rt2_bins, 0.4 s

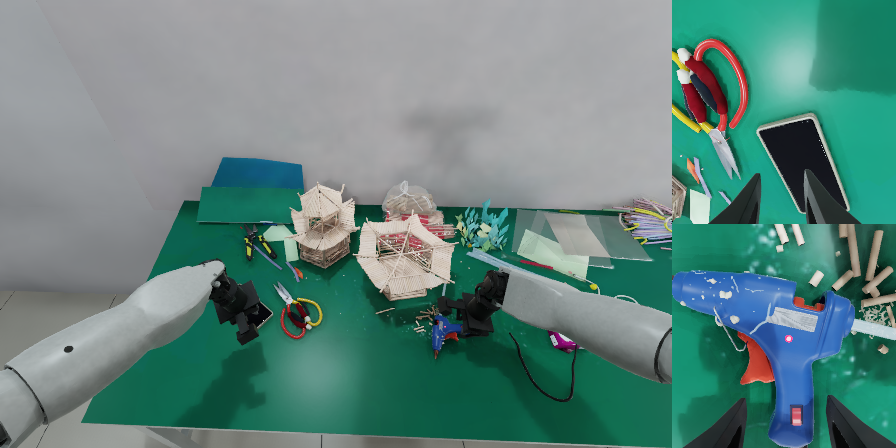R 585 -293 38, 0 18 -98, 100 -9 -2, 51. L 581 283 122, 15 -17 -97, -44 87 -22, 27. Base. Camera 159 59 909, 69 0 -73, 0 -100 0

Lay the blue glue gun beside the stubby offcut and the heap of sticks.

0 109 96 174 129 124 127 109 128 128 128 128 128 128 177 128 128 128
